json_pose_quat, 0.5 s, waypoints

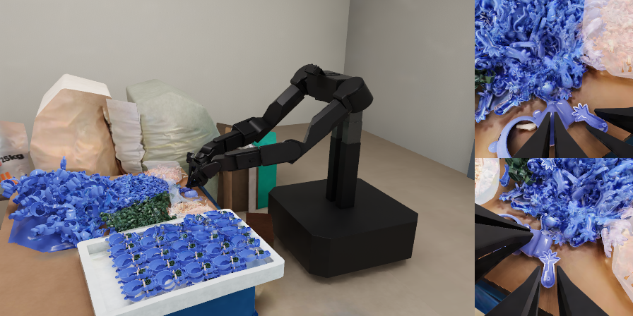R 675 -35 56, 65 36 -67, 48 -88 0, 17. L 698 12 62, 69 -34 -64, -44 -90 -1, 4. Camera 1088 1679 811, -33 -88 -34, -94 35 0
{"right": {"position": [0.675, -0.035, 0.056], "rotation": [0.100, -0.886, -0.227, -0.391], "gripper": 0.017}, "left": {"position": [0.698, 0.012, 0.062], "rotation": [0.094, 0.881, -0.208, 0.414], "gripper": 0.004}}

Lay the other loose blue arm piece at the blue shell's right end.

{"right": {"position": [0.681, -0.044, 0.056], "rotation": [0.087, -0.890, -0.203, -0.399], "gripper": 0.002}, "left": {"position": [0.695, 0.014, 0.057], "rotation": [0.098, 0.884, -0.203, 0.409]}}
